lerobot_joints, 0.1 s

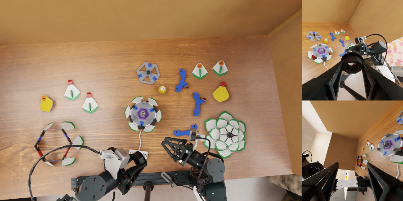R joints 7 37 41 -15 -49 67, 210 -97 328, 56 82 -12, 15 -24 -96, 64. L joints -46 69 106 -70 16 -29, 164 13 446, 38 -76 -52, -56 -64 53, 42. Camera 271 -28 1115, 12 -2 -99, -4 -100 1
{"right_j1.pos": 7.2, "right_j2.pos": 37.3, "right_j3.pos": 40.8, "right_j4.pos": -15.2, "right_j5.pos": -48.6, "right_j6.pos": 67.4, "right_grip.pos": 66, "left_j1.pos": -46.3, "left_j2.pos": 68.5, "left_j3.pos": 106.3, "left_j4.pos": -70.2, "left_j5.pos": 16.1, "left_j6.pos": -28.9, "left_grip.pos": 43}

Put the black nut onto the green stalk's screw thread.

{"right_j1.pos": 1.6, "right_j2.pos": 50.0, "right_j3.pos": 42.3, "right_j4.pos": -20.7, "right_j5.pos": -56.2, "right_j6.pos": 33.5, "right_grip.pos": 66, "left_j1.pos": -47.0, "left_j2.pos": 73.4, "left_j3.pos": 101.3, "left_j4.pos": -69.9, "left_j5.pos": 5.5, "left_j6.pos": -49.2, "left_grip.pos": 0}
